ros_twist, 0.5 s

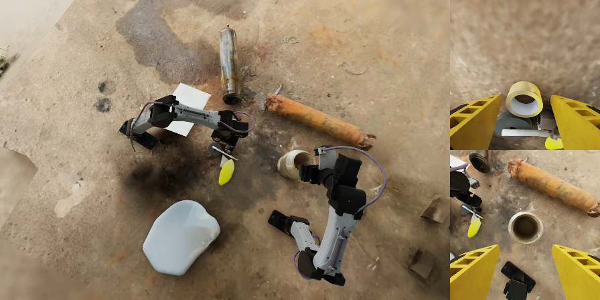R 216 -338 300, 41 30 -86, 58 -82 -1, 76. L 207 43 18, 0 2 -100, 11 -99 -2, 71. Camera -76 -133 1139, 20 13 -97, 52 -86 0

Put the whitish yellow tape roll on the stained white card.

right_twist: {linear: {x: 0.000, y: 0.000, z: 0.000}, angular: {x: 0.00, y: 0.00, z: 0.00}}
right_gripper: {position: 0.076}
left_twist: {linear: {x: -0.001, y: 0.001, z: 0.000}, angular: {x: 0.00, y: 0.00, z: 0.00}}
left_gripper: {position: 0.070}
